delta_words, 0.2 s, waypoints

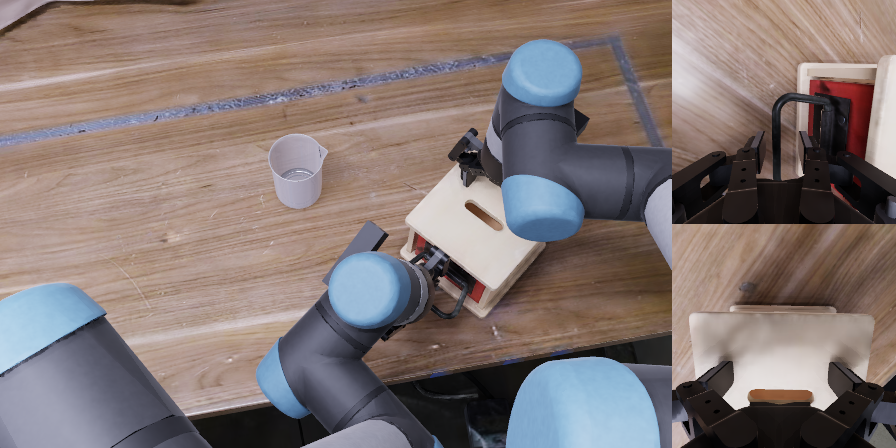R 210 1003 511, 0 100 1, 75 0 -66, 85. L 112 1057 400, 28 90 32, 60 -43 68, 30. Camera 1117, 0 90 43, 100 0 0

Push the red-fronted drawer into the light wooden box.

R right 0 tipaway 0 close 1 L left 3 up 9 near 4 open 6
